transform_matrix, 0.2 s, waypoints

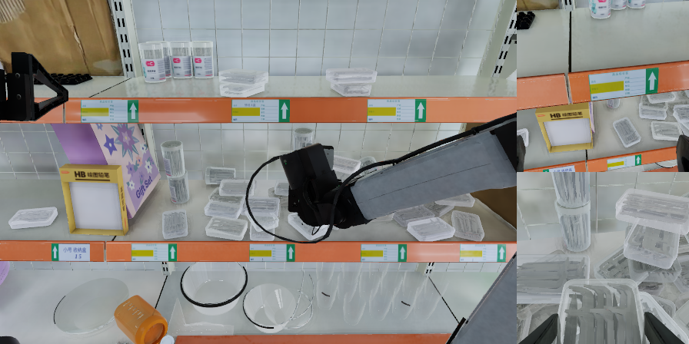R 369 -158 91, 91 -20 -36, -19 -98 4, 52. L 174 263 350, 93 -16 -33, -17 -99 0, 98. Camera -215 -20 438, 89 -2 -46, -2 -100 0
right matrix: 0.357 -0.195 0.914 0.369 -0.031 -0.980 -0.197 -0.158 0.934 0.042 -0.356 0.091; gripper: 0.052
left matrix: 0.325 -0.170 0.930 0.174 -0.059 -0.985 -0.160 0.263 0.944 -0.003 -0.330 0.350; gripper: 0.098

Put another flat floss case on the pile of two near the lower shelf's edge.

right matrix: 0.332 -0.204 0.921 0.367 -0.049 -0.979 -0.199 -0.158 0.942 0.021 -0.335 0.102; gripper: 0.042
left matrix: 0.326 -0.170 0.930 0.174 -0.060 -0.985 -0.159 0.263 0.944 -0.004 -0.331 0.350
